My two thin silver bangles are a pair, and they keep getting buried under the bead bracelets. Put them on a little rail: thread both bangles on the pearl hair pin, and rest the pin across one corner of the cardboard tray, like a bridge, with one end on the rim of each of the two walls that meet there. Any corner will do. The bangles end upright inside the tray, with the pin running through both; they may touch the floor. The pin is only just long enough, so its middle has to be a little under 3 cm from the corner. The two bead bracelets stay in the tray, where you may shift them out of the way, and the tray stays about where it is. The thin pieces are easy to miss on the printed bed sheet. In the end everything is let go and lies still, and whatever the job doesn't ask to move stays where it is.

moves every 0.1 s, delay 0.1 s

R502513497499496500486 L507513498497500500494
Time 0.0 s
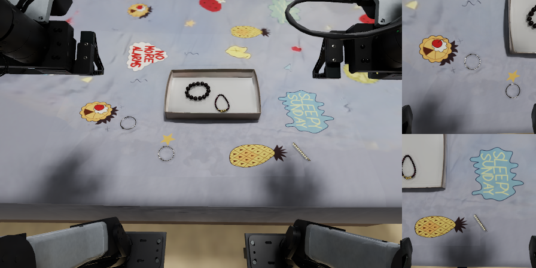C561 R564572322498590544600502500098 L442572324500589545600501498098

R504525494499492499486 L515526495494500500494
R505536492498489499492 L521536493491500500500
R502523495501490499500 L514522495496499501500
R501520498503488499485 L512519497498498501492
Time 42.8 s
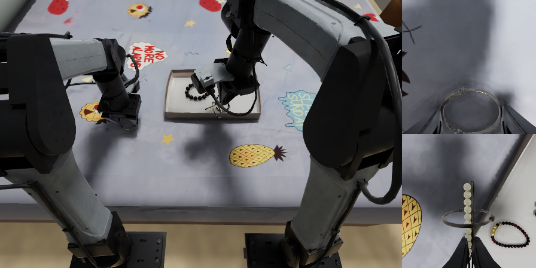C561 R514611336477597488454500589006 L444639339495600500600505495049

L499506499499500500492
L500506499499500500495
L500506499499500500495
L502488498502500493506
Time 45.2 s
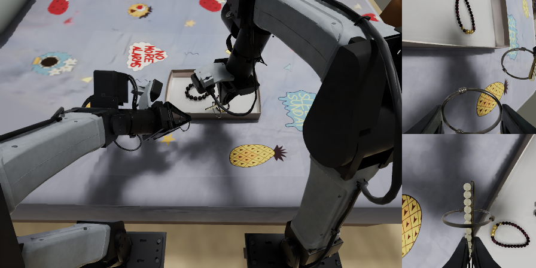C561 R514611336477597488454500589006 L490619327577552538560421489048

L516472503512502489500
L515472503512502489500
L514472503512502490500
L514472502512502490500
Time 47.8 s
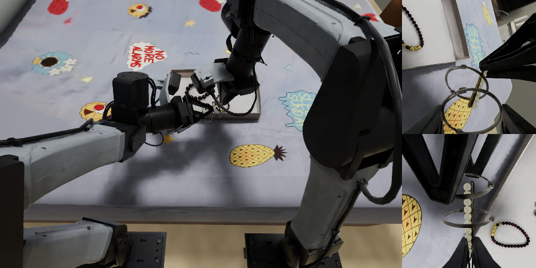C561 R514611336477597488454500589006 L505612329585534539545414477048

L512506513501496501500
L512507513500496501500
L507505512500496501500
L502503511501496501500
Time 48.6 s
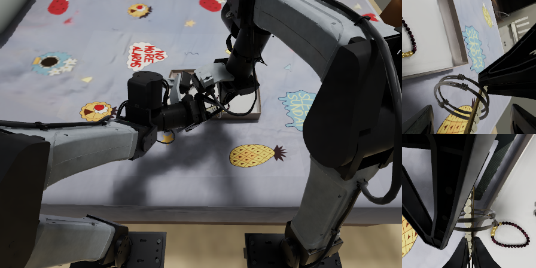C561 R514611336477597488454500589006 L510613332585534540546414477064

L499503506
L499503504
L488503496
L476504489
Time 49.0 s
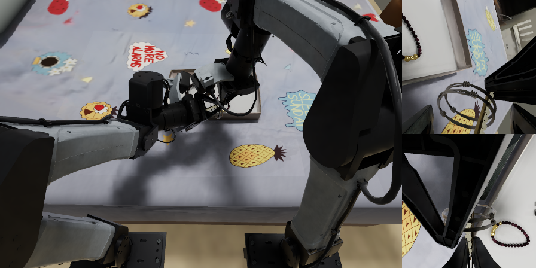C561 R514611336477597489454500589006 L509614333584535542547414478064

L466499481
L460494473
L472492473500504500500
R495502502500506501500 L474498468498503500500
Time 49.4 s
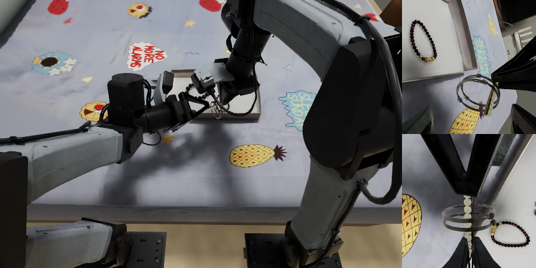C561 R514611336477597489454500589006 L499611332582533547548415477064

R490503504500512501500 L472507464495500500500
R487504506500515501500 L470510463494498500500
R484506507500517501500 L469507463495497500500
R484507508500519501500 L469507463495497499500
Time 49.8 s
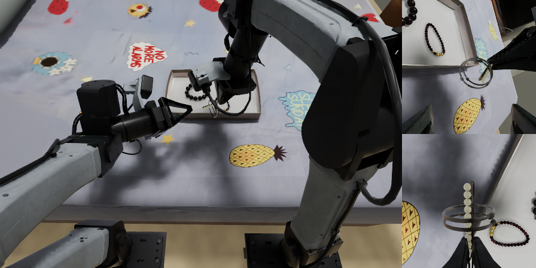C561 R512611337476597491462500593006 L489609326579533552549416478064

R485508508500519501500 L470510463494497499500
R483509510500522501500 L484512469494500498500
R481510512500525501500 L498513475494503498500
R479510514500528501500 L506513481494505497500
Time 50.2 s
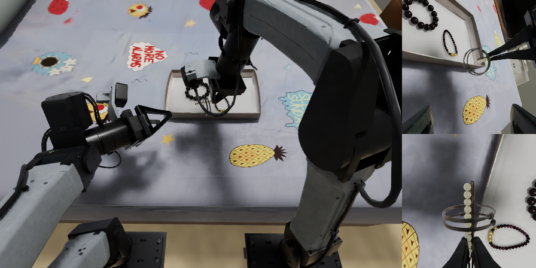C561 R507612339474597495482500598006 L478608320574534558552416482064

R479512515500529500500 L506511484495504497500
R480513516500530500500 L505508487496504497500
R480516516500531499500 L505508487497504497500
R480518517500531499500 L504506490497503498500
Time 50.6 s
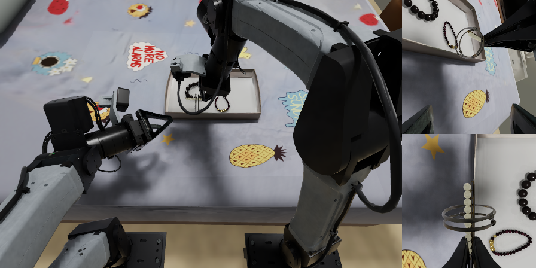C561 R500612341473596502508500600006 L479610318576535555550415484064

R480519518500531499500 L502503493
R481520519500531499500 L501500497
R481519520500532499500 L500499499
R487515518501524500500
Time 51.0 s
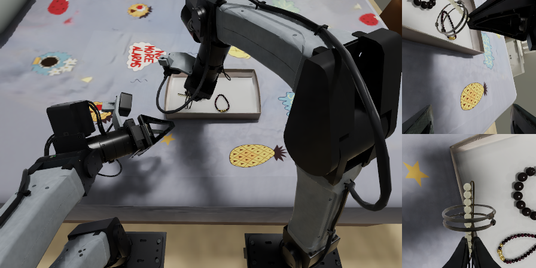C561 R494616343476597507535502594006 L480611316578535553549414484064

R486511519502522500500
R487507520504520501500
R485507520504520501500
R487507517504515501500
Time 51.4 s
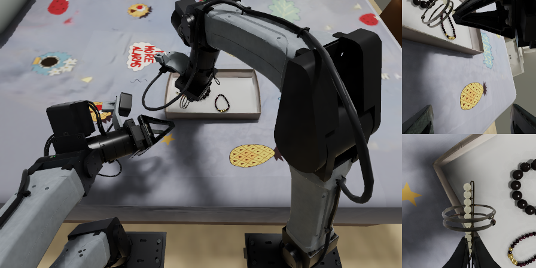C561 R492618345479597510550502587006 L480611316578535553549414484064

R489507516503513500500
R490507517504512500500
R488507517504513500500
R488508516503513500500
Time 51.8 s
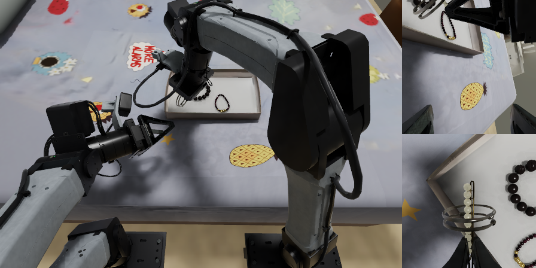C561 R489619347481597513561502579006 L480611316578535553549414484064

R488508516503513501500
R491507515504510501500
R494506513504507500500
R495505512504504500500
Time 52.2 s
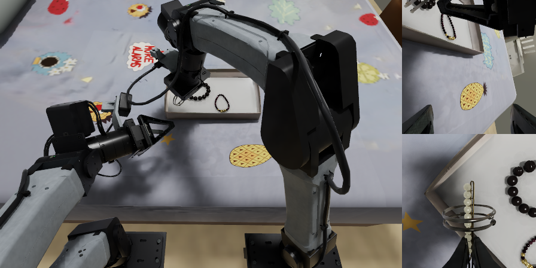C561 R487619348482597515568502573006 L480611316578535553549414484064

R495505512504502500500
R495505512504502501500
R495505512504501501500
R495504510503501501500
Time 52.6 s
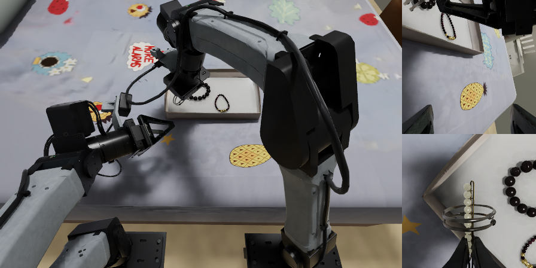C561 R487620349482597516569500572006 L480611316578535553549414484064

R497503507
R498500504
R499499502
hold
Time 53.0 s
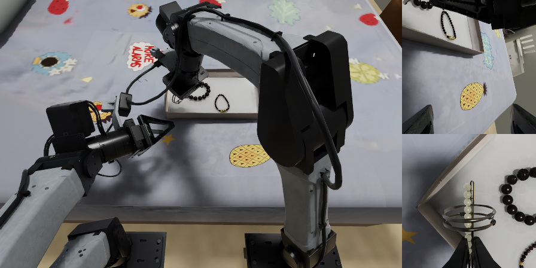C561 R486621351482597518569499572006 L480611316578535553549414484064

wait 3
R495503495
R490506490
R486510486
R485514483
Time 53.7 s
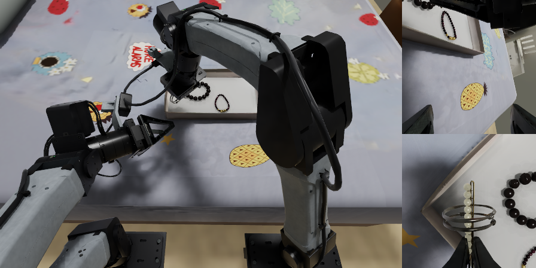C561 R484621350481596519569499572006 L480611316577535553549414484064

R493512487
R496510490
R497510492
R499509493
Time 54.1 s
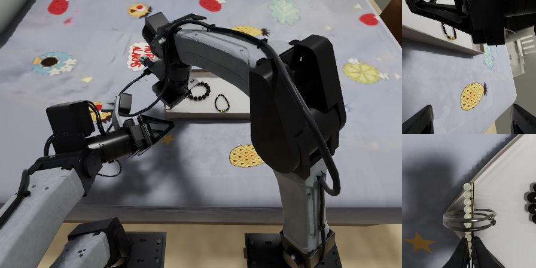C561 R480624346481596518569500573006 L480611316577535553549414484064

R499510493
R500510495
R503510496
R503510495
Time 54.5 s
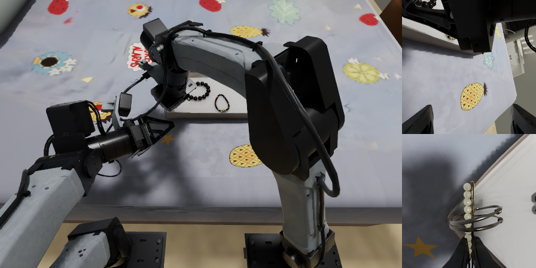C561 R479627345481596519569499572006 L480611316577535553549414484064

R502510495
R502510495
R502510495
R503511495
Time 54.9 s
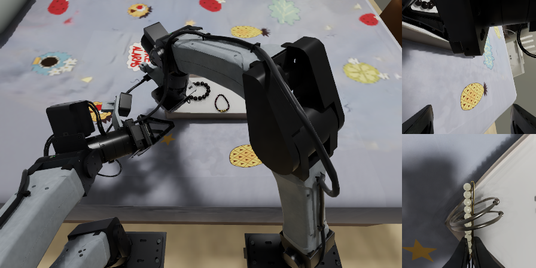C561 R478628345481596519569499572006 L480611316577535553549414484064

R503511495
R504510495
R503507495
R503507495
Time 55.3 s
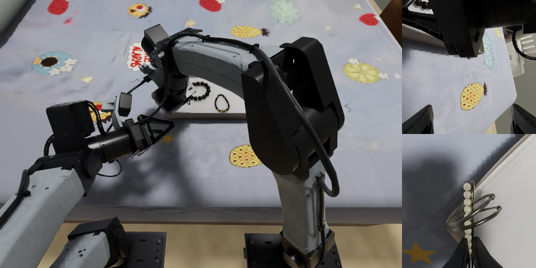C561 R478629346481596520569499572006 L480611316577535553549414484064

R504507494
R504507494
R503506495
R502502497
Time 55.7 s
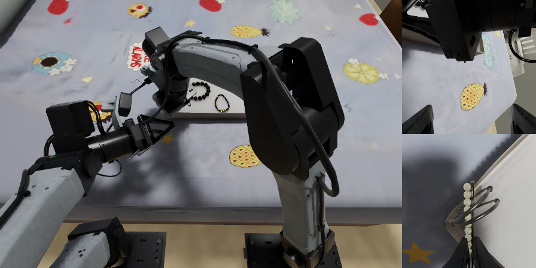C561 R479630345481596519569499572006 L480611316577535553549414484064

R501501498
R501501498
R501501498
R501501498
R501495499
R500489500
R502490499
R503491498
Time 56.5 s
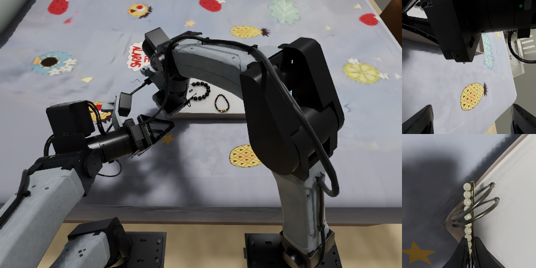C561 R479631345482597518569499572006 L480611316577535553549414484064

R502491500
R502491500
R502491500
R501491500
R501491500
R501491500
R501491500
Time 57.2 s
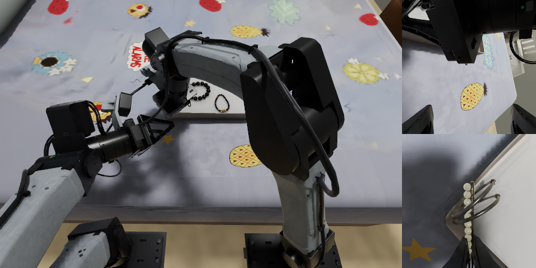C561 R480630344483597517569500572006 L480611316577535553549414484064

R500492502
R498492504
R497492505502500502500
R497493504502500502500
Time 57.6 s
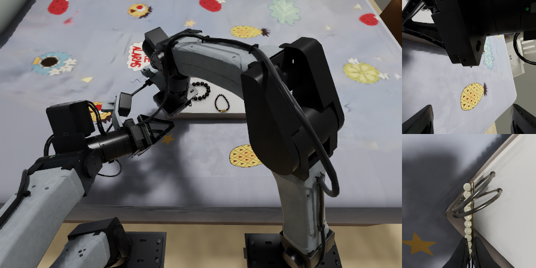C561 R480630343484597516569500572006 L480611316577535553549414484064

R498495503
R498497502
R498499501
hold
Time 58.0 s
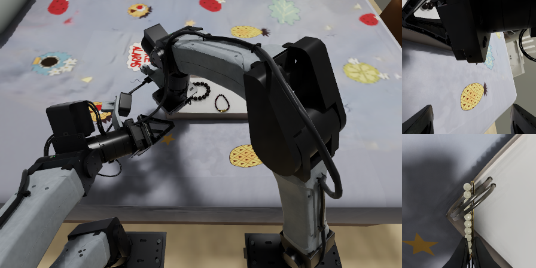C561 R480628344483597517569500572006 L480611316577535553549414484064

hold
hold
hold
hold
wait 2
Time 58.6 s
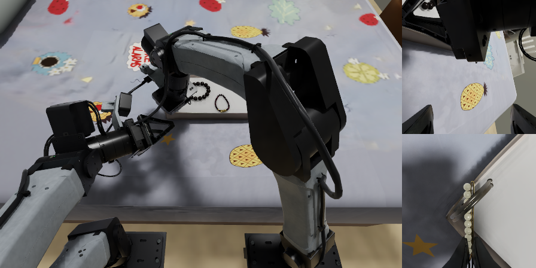C561 R479628344482597518569499572006 L480611316577535553549414484064

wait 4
R501504499
R501507500
R501510499
R501513498
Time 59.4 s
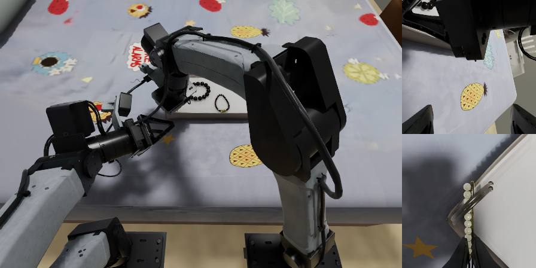C561 R479628345481596519569499572006 L480611316577535553549414484064

R502512497
R502510498
R502508498
R502508497
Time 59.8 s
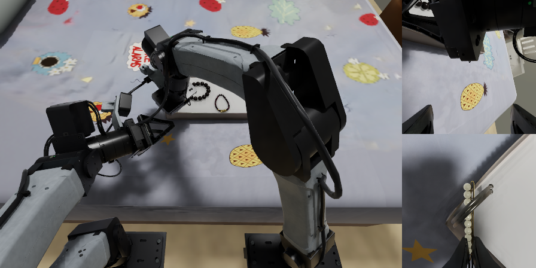C561 R479629345481596519569499572006 L480611316577535553549414484064

R503508497
R503508497
R503508497
R502506498
R501505499
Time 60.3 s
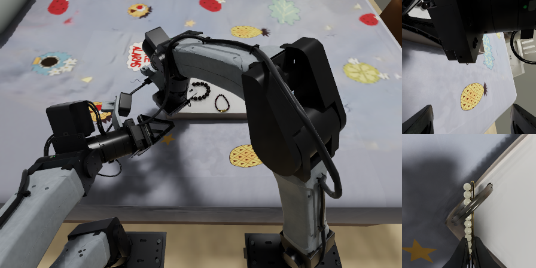C561 R479630344481596519569500572006 L480611316577535553549414484064

R501504499
R500503499
R500503499
R501503500
R501503500
R501503500
R500503499
R500503499
R500503499
R501503500
R501502500
R500502500
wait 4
R501501500
R501500500
R500500500500500499516
R500500499500500499516
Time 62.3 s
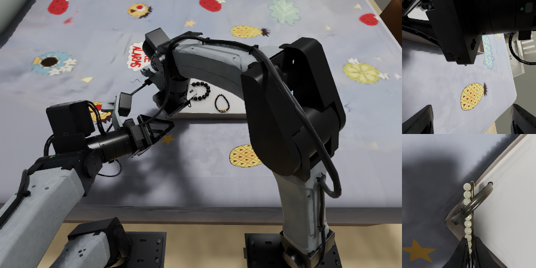C561 R479631344482597518569500572009 L480611316577535553549414484064

R500499500500500500511
R501496501
R500494501
R499494500
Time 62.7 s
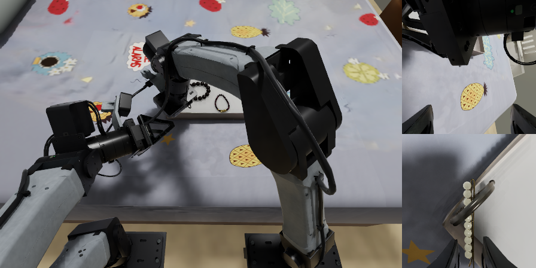C561 R479632344483597517569500572021 L480611316577535553549414484064

R499489500
R500484501
R500473501
R499464501
R499454501
R500449499
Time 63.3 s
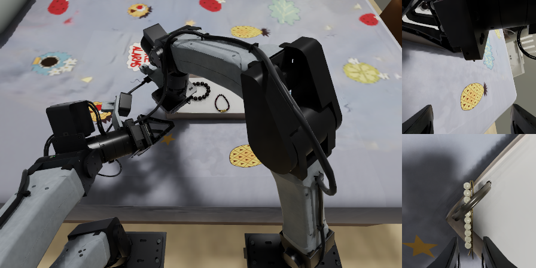C561 R479626345483597517569500572021 L480611316577535553549414484064

R502460497
R503474495
R505487494
R504488496
